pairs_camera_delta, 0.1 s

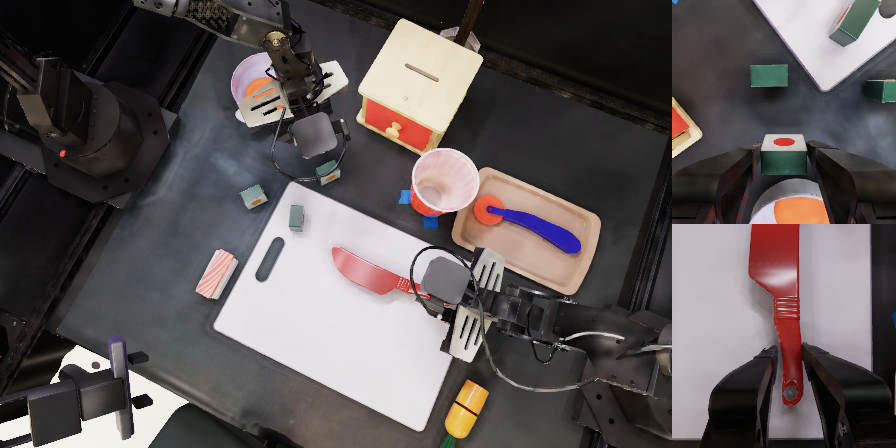R 140 106 670, -52 -3 86, 38 -90 20, 19. L -53 -146 693, 8 37 92, -90 42 -9, 35. Camera 717, 0 -23 -97

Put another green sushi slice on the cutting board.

R: position x=+7 y=+9 z=+22 rotation rx=-1.3 ry=+1.7 rz=+0.1 grip=-14 | L: position x=-4 y=+39 z=-17 rotation rx=+0.3 ry=+2.1 rz=+6.2 grip=-10
